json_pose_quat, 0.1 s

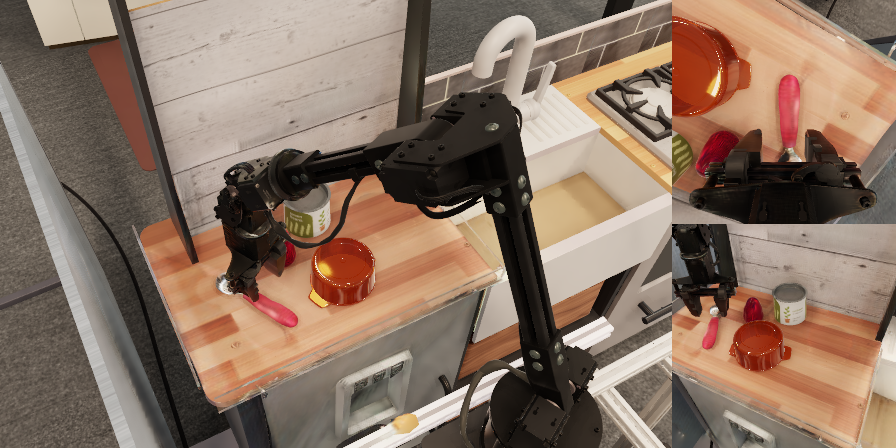R 300 168 52, 1 1 -100, -51 86 0, 36. Camera -154 277 682, 59 -27 -76, -41 -91 0
{"arm": {"position": [0.300, 0.168, 0.052], "rotation": [0.003, -0.265, 0.964, 0.002], "gripper": 0.036}}

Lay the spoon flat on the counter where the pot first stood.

{"arm": {"position": [0.295, 0.170, 0.050], "rotation": [-0.001, -0.274, 0.962, -0.001], "gripper": 0.035}}
